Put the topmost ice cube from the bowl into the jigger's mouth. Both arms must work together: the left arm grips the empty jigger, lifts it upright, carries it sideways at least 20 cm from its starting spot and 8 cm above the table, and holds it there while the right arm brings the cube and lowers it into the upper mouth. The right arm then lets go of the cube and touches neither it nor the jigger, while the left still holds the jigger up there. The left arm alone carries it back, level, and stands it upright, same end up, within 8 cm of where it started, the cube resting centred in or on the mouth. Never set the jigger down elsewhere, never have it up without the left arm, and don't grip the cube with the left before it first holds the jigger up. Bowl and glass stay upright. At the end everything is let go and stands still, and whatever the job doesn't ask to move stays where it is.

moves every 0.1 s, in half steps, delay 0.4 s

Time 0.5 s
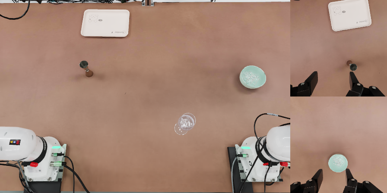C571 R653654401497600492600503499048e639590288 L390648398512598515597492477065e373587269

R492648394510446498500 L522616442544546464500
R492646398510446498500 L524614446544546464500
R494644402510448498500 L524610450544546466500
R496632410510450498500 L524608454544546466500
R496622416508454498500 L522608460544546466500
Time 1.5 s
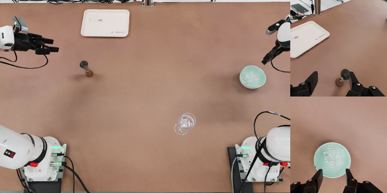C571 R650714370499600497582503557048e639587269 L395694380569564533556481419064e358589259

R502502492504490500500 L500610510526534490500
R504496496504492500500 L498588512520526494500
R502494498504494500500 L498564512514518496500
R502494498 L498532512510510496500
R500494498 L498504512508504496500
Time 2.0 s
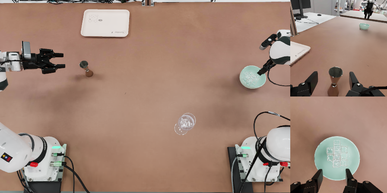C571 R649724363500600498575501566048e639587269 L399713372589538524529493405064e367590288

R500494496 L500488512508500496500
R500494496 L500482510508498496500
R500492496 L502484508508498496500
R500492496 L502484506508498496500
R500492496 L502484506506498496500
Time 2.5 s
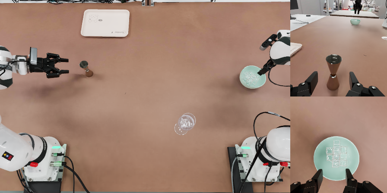C571 R650724363499600499574501568048e639587269 L399725372592537516518497402064e379600310

R500496498 L502488504
L502490502
L502492500
L502494500
L502496500
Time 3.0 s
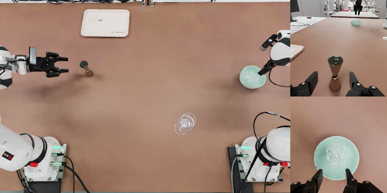C571 R650723363499600500573500569048e640587268 L398724373592535517519499402064e379600310

hold
hold
hold
L500502496
L500502496
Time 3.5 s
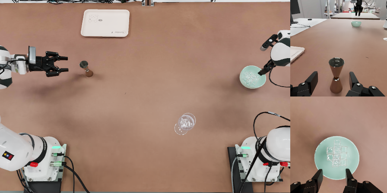C571 R650723363499600501573500569048e640587267 L398723373592534518519500402064e378599309

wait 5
R500514500 L516518504
R502526500 L532536506
R502544502 L550558510
R502558504 L560578510
R502554508 L544576508
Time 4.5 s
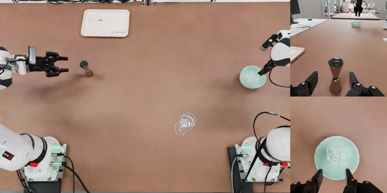C571 R650723363499600501573500569048e640587267 L399722373592534518519500402064e378599309

R500556508 L540584506498504504500
R500552510 L534584508498504506500
R498550510 L534580512498504506500
R496538508 L526568512498506506500
R496534508 L522564512500506506500
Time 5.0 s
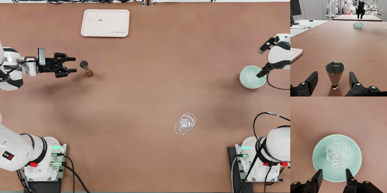C571 R650729362500600499573500568048e640587272 L408727375593532520521500402064e381602312

R494528508 L520560512500506506500
R494526508502502502500 L520558510500504504500
R494524508 L518556508500506504500
R494524508 L516554506500506504500
R494524510 L516552506500506504500
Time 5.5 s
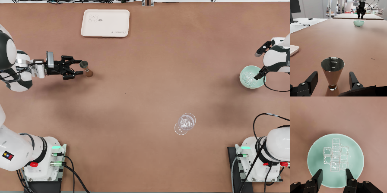C571 R651736362501600499573500569048e639588279 L414735376593532520521499402064e385606317

R494522510 L516548504500506504500e556550532
R494522510 L514548504500506504500e556550530
R492520510 L508542504500506504500
R492516510 L502534504500506502500
R492512510504504504500 L498530502502506502500
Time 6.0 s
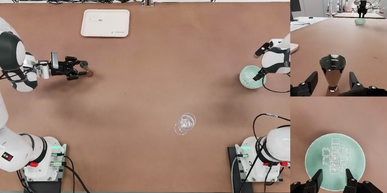C571 R651738362501600499573500569048e639588282 L418739377592533521522499402064e389609320

R492510510504504504500 L498526502502506502500
R492508510504504504500 L498528502502506502500e528532520
R494508506 L500528500500506502500e522530520
R496508502 L498530498500506502500e516526520
R500504500 L496526498
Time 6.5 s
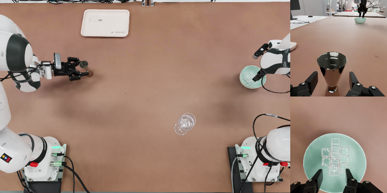C571 R651740362501600499573500569048e639589283 L419741377592533520522499402064e393612321

R500502500 L494522494e506514512
L496516494e496506506
L498506496e488496500
L498496500e482488496
L500490500e480484494
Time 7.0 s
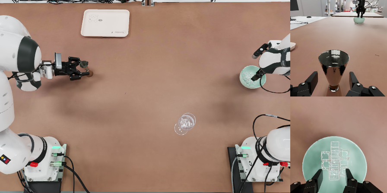C571 R650741363500600500574500568048e639589285 L419743378593533519520500402064e397615323

L500490500e480484494
L500490500e480484494
L500490500e480484494
L500490500e480484494
L500490500e480484494
L500490500e480484494
L500490500e482484494
L502492498e482486494
L502496496
L502500492
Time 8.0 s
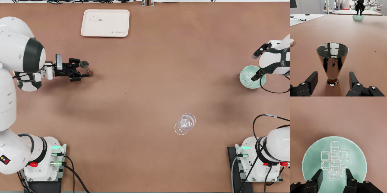C571 R650741363500600500574500568048e639589285 L419745377592534517519499402064e398617324

L502502492e490492498
L502504494e490494498
L502504496e490494498
Le490494498
Le490494498
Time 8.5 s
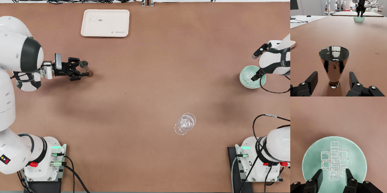C571 R650741363500600500574500568048e639589285 L419744378592533519520499402064e397616324

Le490494498
R500498500500500500460 L498504500502502502460
R500498500500500500460 L500504500502502502460
R500498500500500500460 L500502500502502502460
R500498500500500500469 L500504500502502502460
R500498500500500500478 L498504500500502502467
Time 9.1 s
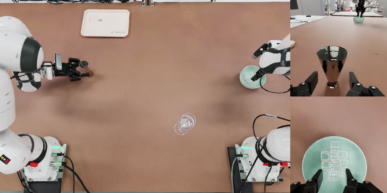C571 R650741363500600500574500568047e639589285 L419744377593533518520499402064e397616324

R500498500500500500478 L498504500500502502476
R500498500500500500478 L498504500500502502476
L498504500500500502476
L498504500
L498504498
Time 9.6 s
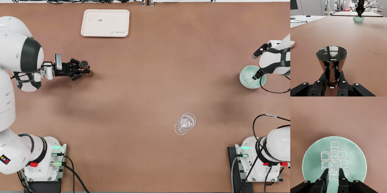C571 R650741363500600500574500568022e639589285 L419744377593533518520499402024e398616323

L498504498
L498504498
R500466500 L498472500
R500434498 L500438500
R470402498 L502396500
